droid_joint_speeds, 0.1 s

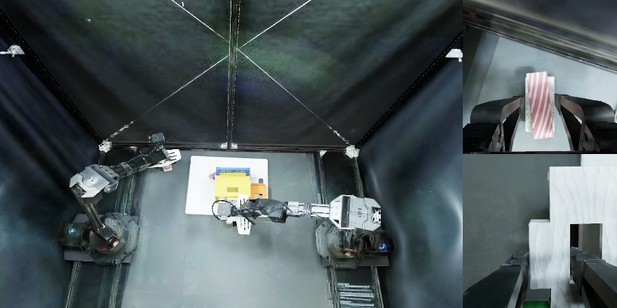R joints -13 10 21 11 35 -19, 72 -23 83, -2 41 -91, 100 1 -2, 25. L joints 55 14 30 27 36 -75, 346 293 17, 33 10 -94, 31 -95 1, 36. Camera -177 10 1254, 42 -2 -91, 2 -100 3

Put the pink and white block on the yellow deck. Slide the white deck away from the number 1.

[0.19, 0.12, -0.20, -0.14, 0.05, 0.29, 1.00, 0.00, 0.01, 0.00, 0.01, -0.01, 0.00, 1.00]
